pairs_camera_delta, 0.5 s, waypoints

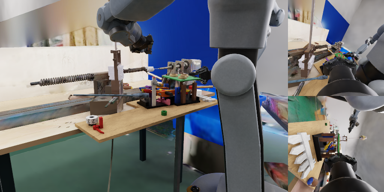R 210 -101 1123, -98 6 -21, 0 -97 -25, 5. L 27 -174 898, 36 15 92, 90 -32 -30, 0. Camera 307, 0 -97 -25

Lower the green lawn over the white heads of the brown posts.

R: position x=+0 y=+6 z=+1 rotation rx=-0.1 ry=+0.0 rz=+0.0 grip=-5 | L: position x=+0 y=-1 z=+1 rotation rx=-0.1 ry=+0.0 rz=+0.0
